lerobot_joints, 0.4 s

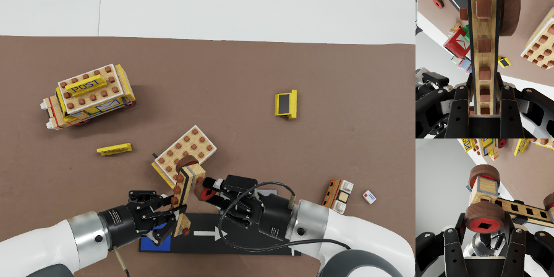R joints -13 -30 40 -142 108 128 13, 429 -5 325, 32 89 -32, -60 -7 -79, 52. L joints 0 -34 -32 -149 -88 131 -119, 398 64 264, 27 -79 -56, 63 58 -52, 32. Camera 450 10 878, 15 -2 -99, 0 -100 2
{"right_j1.pos": -12.7, "right_j2.pos": -29.8, "right_j3.pos": 40.3, "right_j4.pos": -142.1, "right_j5.pos": 108.2, "right_j6.pos": 128.1, "right_j7.pos": 13.0, "right_grip.pos": 59, "left_j1.pos": 0.3, "left_j2.pos": -33.5, "left_j3.pos": -31.9, "left_j4.pos": -149.0, "left_j5.pos": -88.0, "left_j6.pos": 131.4, "left_j7.pos": -118.8, "left_grip.pos": 36}

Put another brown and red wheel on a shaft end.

{"right_j1.pos": -13.7, "right_j2.pos": -29.0, "right_j3.pos": 41.2, "right_j4.pos": -141.4, "right_j5.pos": 108.4, "right_j6.pos": 128.3, "right_j7.pos": 12.6, "right_grip.pos": 14, "left_j1.pos": 0.3, "left_j2.pos": -33.5, "left_j3.pos": -31.9, "left_j4.pos": -149.0, "left_j5.pos": -88.0, "left_j6.pos": 131.4, "left_j7.pos": -118.8, "left_grip.pos": 0}
